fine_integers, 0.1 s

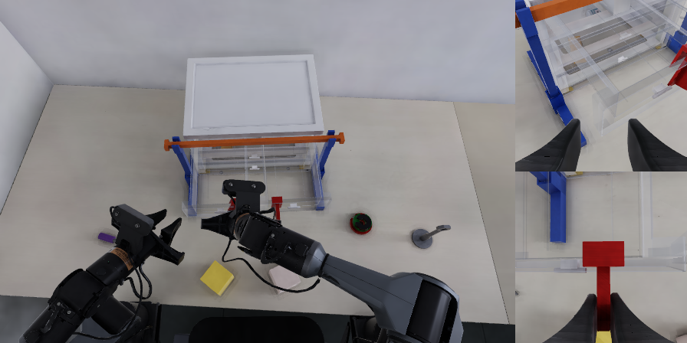R 215 54 213, 36 26 -90, 9 -97 -24, 8. L 199 193 248, 74 -37 -56, -44 -90 1, 32. Camera 10 -6 937, 41 2 -91, 5 -100 0
21488,5424,21326,-28315,-646,-5490,796,19878,19282,24811,25293,-5845,13400,3202

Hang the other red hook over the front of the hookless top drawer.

21581,5228,21305,-28366,-656,-5631,0,19871,19270,24814,25288,-5833,13391,3162
